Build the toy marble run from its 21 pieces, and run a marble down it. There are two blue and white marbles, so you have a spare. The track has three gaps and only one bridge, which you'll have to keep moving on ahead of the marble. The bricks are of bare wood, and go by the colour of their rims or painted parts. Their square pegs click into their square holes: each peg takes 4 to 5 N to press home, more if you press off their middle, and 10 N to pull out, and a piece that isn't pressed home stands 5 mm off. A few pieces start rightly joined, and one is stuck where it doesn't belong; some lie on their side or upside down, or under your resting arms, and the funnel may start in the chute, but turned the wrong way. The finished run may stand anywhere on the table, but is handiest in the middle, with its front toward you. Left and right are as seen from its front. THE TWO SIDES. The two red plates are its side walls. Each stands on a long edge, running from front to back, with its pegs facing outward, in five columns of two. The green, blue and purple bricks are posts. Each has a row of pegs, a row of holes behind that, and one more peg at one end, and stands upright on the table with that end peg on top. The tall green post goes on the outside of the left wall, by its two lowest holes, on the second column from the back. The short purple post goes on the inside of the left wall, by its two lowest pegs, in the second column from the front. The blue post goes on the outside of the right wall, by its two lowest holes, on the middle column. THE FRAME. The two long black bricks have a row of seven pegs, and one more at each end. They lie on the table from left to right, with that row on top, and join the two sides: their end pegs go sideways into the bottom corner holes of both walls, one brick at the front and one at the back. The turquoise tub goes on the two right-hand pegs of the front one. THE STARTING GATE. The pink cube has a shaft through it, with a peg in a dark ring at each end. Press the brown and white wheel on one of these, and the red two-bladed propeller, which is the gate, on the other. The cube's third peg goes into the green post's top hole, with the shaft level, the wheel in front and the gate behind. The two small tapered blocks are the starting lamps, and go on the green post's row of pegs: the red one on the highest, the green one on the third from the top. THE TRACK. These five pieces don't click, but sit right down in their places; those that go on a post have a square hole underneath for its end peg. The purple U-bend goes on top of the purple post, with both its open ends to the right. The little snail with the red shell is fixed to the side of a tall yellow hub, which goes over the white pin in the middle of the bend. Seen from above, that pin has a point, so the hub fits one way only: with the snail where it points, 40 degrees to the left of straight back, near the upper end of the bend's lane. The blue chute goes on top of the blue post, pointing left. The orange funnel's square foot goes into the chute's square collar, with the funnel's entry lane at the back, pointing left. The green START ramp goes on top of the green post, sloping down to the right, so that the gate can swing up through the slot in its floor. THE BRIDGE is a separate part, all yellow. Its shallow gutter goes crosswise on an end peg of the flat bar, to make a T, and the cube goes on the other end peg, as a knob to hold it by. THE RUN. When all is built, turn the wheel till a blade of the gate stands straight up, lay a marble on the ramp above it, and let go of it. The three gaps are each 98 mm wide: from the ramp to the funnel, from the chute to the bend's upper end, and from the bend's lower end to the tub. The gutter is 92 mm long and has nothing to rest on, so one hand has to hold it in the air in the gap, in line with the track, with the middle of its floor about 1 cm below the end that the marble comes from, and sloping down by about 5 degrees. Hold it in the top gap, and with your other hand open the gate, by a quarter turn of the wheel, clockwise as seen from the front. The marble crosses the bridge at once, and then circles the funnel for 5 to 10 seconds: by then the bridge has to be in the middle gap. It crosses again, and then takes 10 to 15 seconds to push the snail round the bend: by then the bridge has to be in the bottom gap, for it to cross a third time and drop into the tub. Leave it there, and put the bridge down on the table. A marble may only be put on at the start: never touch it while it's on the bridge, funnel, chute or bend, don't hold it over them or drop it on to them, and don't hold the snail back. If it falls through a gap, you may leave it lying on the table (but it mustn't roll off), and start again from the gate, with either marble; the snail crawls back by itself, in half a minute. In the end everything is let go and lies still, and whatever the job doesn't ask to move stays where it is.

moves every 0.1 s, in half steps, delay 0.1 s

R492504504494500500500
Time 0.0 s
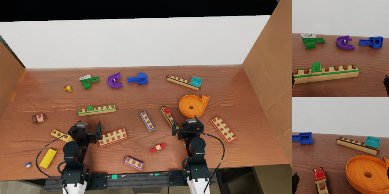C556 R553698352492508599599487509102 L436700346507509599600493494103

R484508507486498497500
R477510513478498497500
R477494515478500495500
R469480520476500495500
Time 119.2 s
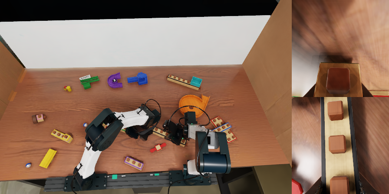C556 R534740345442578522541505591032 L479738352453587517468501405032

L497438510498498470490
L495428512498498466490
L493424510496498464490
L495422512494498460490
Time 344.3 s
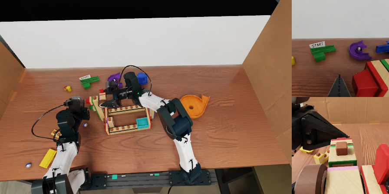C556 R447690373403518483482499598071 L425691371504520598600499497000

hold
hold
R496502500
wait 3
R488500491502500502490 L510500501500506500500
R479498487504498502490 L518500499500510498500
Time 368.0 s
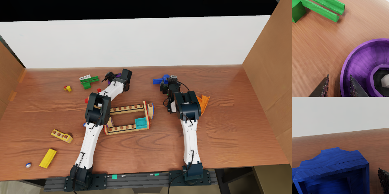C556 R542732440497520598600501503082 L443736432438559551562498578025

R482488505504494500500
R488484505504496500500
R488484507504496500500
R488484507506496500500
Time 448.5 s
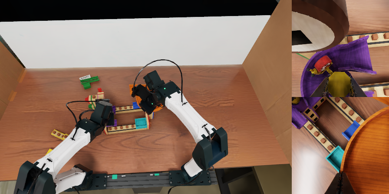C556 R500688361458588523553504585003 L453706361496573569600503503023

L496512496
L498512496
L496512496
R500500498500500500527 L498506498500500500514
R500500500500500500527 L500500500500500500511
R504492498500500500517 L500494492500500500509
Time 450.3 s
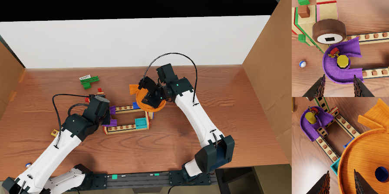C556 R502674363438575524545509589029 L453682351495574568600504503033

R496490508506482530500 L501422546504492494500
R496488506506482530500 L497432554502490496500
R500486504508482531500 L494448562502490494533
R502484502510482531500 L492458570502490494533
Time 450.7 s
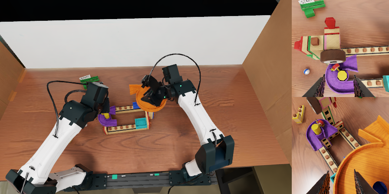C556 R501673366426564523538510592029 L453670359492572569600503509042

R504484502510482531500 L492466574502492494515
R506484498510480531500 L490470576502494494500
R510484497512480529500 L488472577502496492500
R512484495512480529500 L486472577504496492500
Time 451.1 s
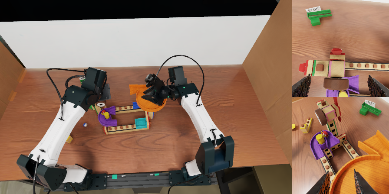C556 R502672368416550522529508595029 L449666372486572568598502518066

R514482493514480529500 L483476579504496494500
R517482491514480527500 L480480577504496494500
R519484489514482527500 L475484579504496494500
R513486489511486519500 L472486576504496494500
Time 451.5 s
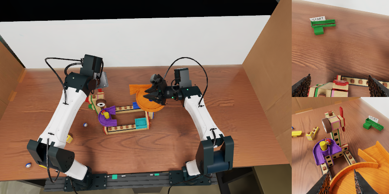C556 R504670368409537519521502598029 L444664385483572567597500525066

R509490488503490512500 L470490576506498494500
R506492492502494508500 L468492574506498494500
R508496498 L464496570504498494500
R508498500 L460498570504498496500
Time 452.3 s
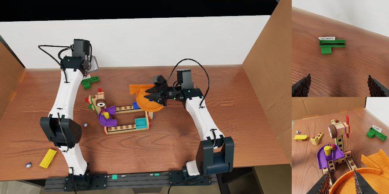C556 R504668367406530515516500599029 L427665409476570567593497536066

R508500502 L449510557504498496500
R508500502 L449512557504498496500
R506502500 L449516555504498496500
R504502500 L453530549502500496500
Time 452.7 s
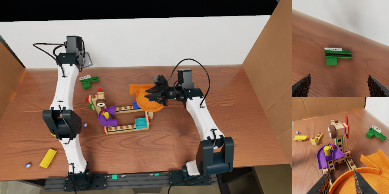C556 R505668367406529516516500599029 L416668418473569567591496542066

L457542548500500496500
L461548544
L478560537496504496500
L492570530492506496500
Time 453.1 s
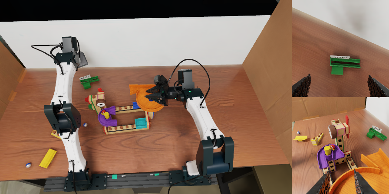C556 R505668367406529515516501599029 L407676425470570565589495546066

L503582522490506493500
L505600516486506493500
L506612508482506493500
L506614506480506493500
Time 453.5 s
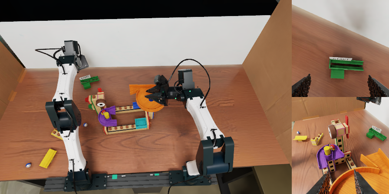C556 R505668367406529515516500599029 L405686428471572563589496546066

L508610502482506493500
L508608498484506493500
L508608494482504495500
L509608490482504495500
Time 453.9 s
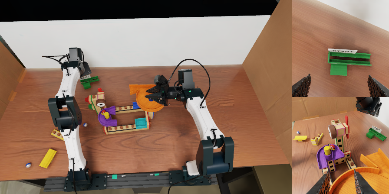C556 R505668367406529515516500599029 L405702429472577558589498545066

L509604490484504493500
L511592489484504493500
L511580489486504493500
L511568491490504493500
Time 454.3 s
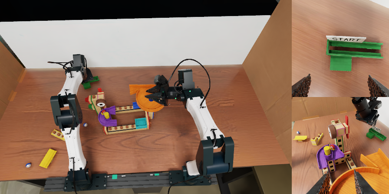C556 R505668367406529515516500599029 L406715428473581552589500545066

L509560490492504494500
L509554490492504494500
L508546492492504496500
L506542496492504496500
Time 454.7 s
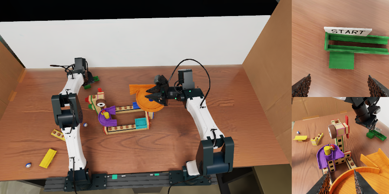C556 R505668367406529515516500599030 L406721427474582551589500545066

L506540498494504496500
L504540502494504496500
L504538502494504496500
L504538502496504496500
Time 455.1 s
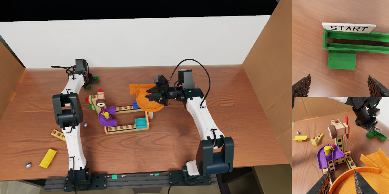C556 R505668367406529515516500599030 L406724427474583549589501545066

L504528504498504496500
L504520502498504496500
L506520498496504496500
L506520498496504496500
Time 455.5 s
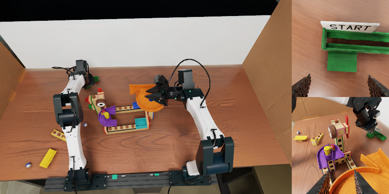C556 R505668367406529515516500599030 L405726427474583549589501545066

L506520498496504496500
L506518498496504496500
L506518498496504496500
L506516498496504496500
L506512500
L504510500
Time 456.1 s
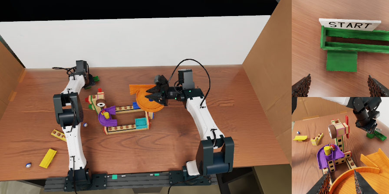C556 R505668367406529515516500599030 L406727427475584549589500545066

L504508500
L504506500
L504504500
L504504500
L504506500
L504506500
L504504500
L504504500
L504504500
L504504500
L504504500
hold
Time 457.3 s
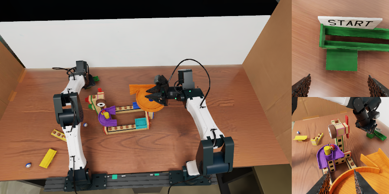C556 R505668367406529515516500599030 L406728427476584548589500545066

hold
L500496502
L500496502
L500496502
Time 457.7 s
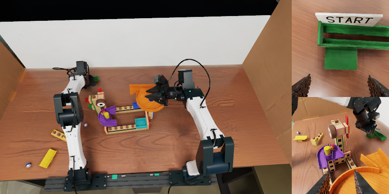C556 R505668367406529515516500599030 L406729427477585548590500544066

L498502506
L495508510
L493522518
L489530521
L487532525
L487528525
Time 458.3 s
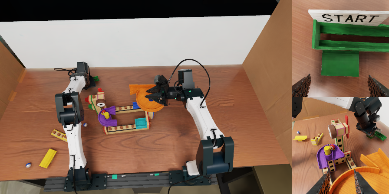C556 R505668367406529515516500599030 L405734429477586546590501544066

L491518525
L493512522
L495502520
L495498516
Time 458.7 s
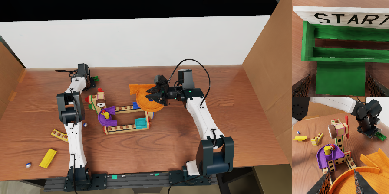C556 R505668367406529515516500599030 L404739431477586546590501544066

L495494514
L495494510
L495494510
L496494508
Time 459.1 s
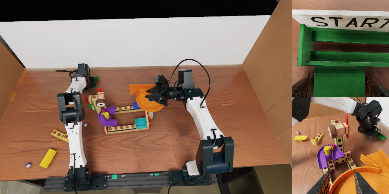C556 R505668367406529515516500599030 L404740432477586546590501544066

L496494508
L496494508
L496494508
L498494508
L498494508
L498494508
L498494508
L498494508
L498494508
L498494508
L498494508
L498494506
L498496504
L498496504
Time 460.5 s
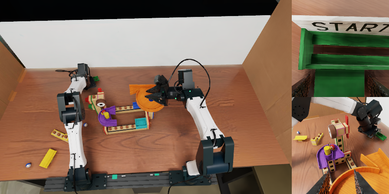C556 R505668367406529515516500599030 L404739432477585547590500544066

L498498502
hold
L500498502502500500460
L500498502500500500460
L500500500500500500460
L500500500500500500460
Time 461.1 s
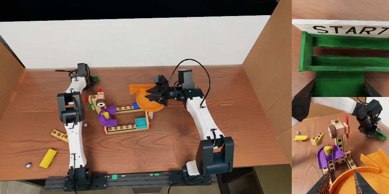C556 R505668367406529515516500599030 L404739433477585548590500544044

L500500498500500500460
L500500500500500500460
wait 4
L500490498
L500480498
L500468498
L500454500
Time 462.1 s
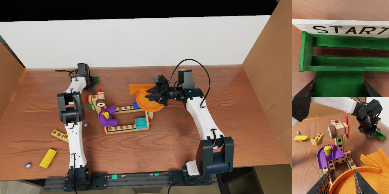C556 R505668367406529515516500599030 L404739433477585547590500544044

L502432500
L506412502506502502490
L516384493508504502490
L527352488512506503490
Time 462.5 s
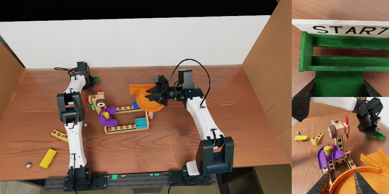C556 R505668367406529515516500599030 L404737430478588543590501543044

L524358495516504503490
L531340492520506503490
L541338476516508503490
L554334459512510501490
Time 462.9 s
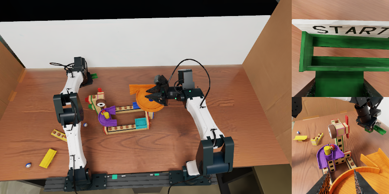C556 R505668367406529515516500599030 L405723427478587543590501543044

L546364473514508503490
L546368469514510503490
L547374451508510500490
L552366433506510500490
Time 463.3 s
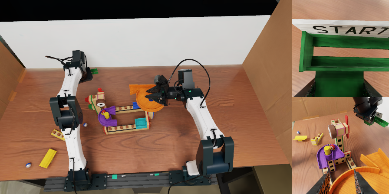C556 R505668367406529515516500599030 L411707421480587545592501540044

L554350429512510501490
L555346423514510501490
L553360413512510501490
L551376407510510501490
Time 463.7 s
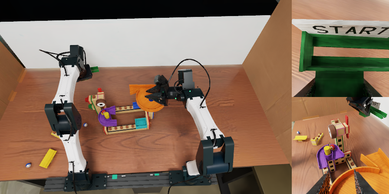C556 R505668367406529515516500599030 L417689410482587547593500536044

L554394399508512500490
L556408391506514500490
L558432395504516500490
L560454403504518500490
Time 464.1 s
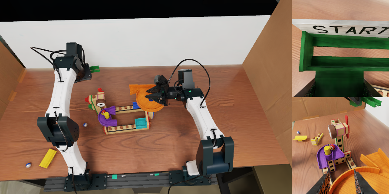C556 R505668367406529515516500599030 L424673396484585550595500531044

L555470415502518500490
L551486419500518500490
L544494424500516500490
L540498428502516500490
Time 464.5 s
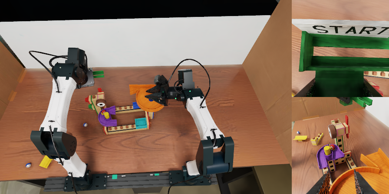C556 R505668367406529515516500599030 L432670384488585551597499523044

L529492452504510500490
L522500463504508500490
L520510471504508500490
L518516469502508500490
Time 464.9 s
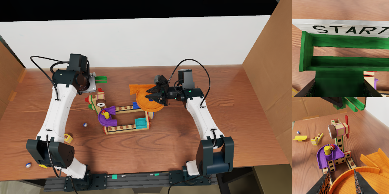C556 R505668367406529515516500599030 L435671378491585551598499519044

L518510471504506500490
L515500475504506500490
L511500479504504500490
L509504482
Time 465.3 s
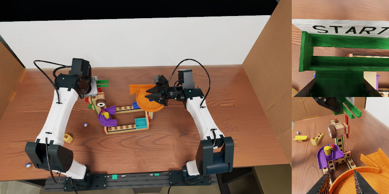C556 R505668367406529515516500599030 L436675376491586551599500517044

L509508482
L509508482
L509502482
L509496482506504500490
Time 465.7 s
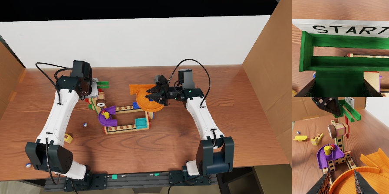C556 R505668367406529515516500599030 L436678376491586551599500517044

L509490484506504500490
L509490484
L511490485
L509490484
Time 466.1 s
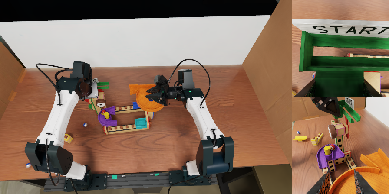C556 R505668367406529515516500599030 L436678375492585551599500517044

L509490484
L509490484
L509490484
L509490484
L507490488
L504494492
hold
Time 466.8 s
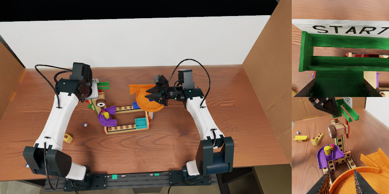C556 R505668367406529515516500599030 L437676374492584553599499515044

L502504498
L500504498
hold
hold
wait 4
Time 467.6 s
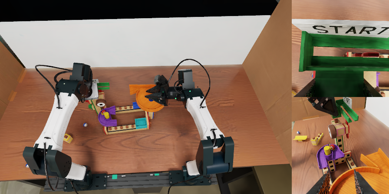C556 R505668367406529515516500599030 L437677373492584553599499515044

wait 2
L502504500
L504508502
L504512500
L500514500
L498510500
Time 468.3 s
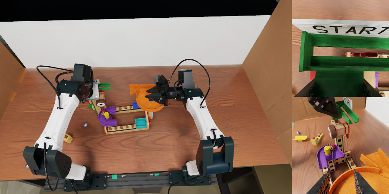C556 R505668367406529515516500599030 L438678374493584553599499514044

L498504500
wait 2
L498502500
L498506500
L498508498498498500490
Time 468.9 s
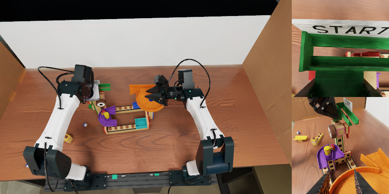C556 R505668367406529515516500599030 L438679374493584553599499514044

L498510498
L498510500
L498512500
L498512500
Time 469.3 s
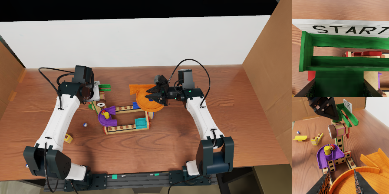C556 R505668367406529515516500599030 L438680374493584553599499514044

L498516500
L498516500
L498514498
L500514498
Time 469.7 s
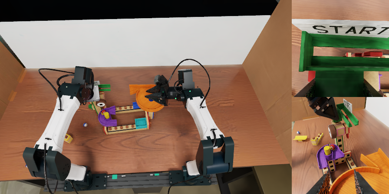C556 R505668367406529515516500599030 L438680374493584554599499514044

L500514498
L500514498
L500514498
L500514498
L500514498
L500512500
L502512500
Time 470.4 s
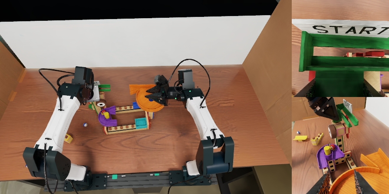C556 R505668367406529515516500599030 L438681374492584554599500515044

L502510500
L502510500
L502510500
L502510500
L502510500
L502510500
L502510500
L502510500
L500510500
L502508500
L502506498
L504506498
L504504498
L504506498
L504508498
L504508498
L504508498
L504508498
L504508498
L504508498
L504508498
L504508498
L504508498
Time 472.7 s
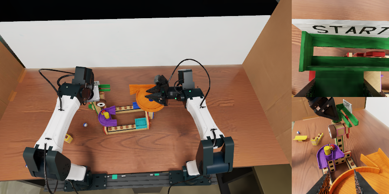C556 R505668367406529515516500599030 L438681374491584554599500516044

L504508498
L504508498
L504508498
L504508498
L504508498
L504506498
L506506498
L508506496
L508504496
L508506498
L508506498
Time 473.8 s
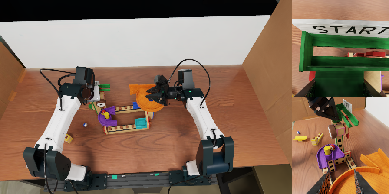C556 R505668367406529515516500599030 L438681374490584554599501516044

L508506498
L508506496
L508506496
L508506498
L508506498
L508506498
L508506496
L508506496
L508506498
L508506498
L508506498
L508506498
L508506496
L506510494
L504514492494502498490
L505520490490502497490
L503522488488504497490
L503522490490504497490
L505522490490504497490
L505522490490504497490
L505522490490504497490
L503522490490502497490
L503522490490502497490
L505522490490504497490
L505522490490504497490
L503522490490504497490
L503522490490504497490
L505522490490504497490
L505522490490504497490
L505522490490504497490
L501520490490502497490
L495520490490500499490
L493518490490500501490
L489518489490500503490
L489518489490500501490
L490502493
L490502493
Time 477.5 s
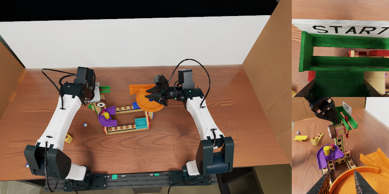C556 R505668367406529515516500599030 L438683373489585551599502517044

L490502493
L490502493
L490502493
L490502493
L492502494
L492502494
L492502494
L490502493
L490502493
L490502493
L496502496498500500523
L500500500500500500523
L502492496500500500519
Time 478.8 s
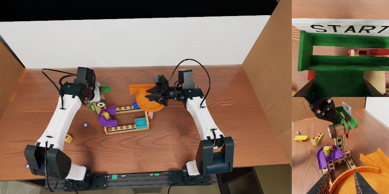C556 R505668367406529515516500599030 L438684372489586550599502517056

L498476496
L501462490
L503450484506500500500
L504430470508502502500
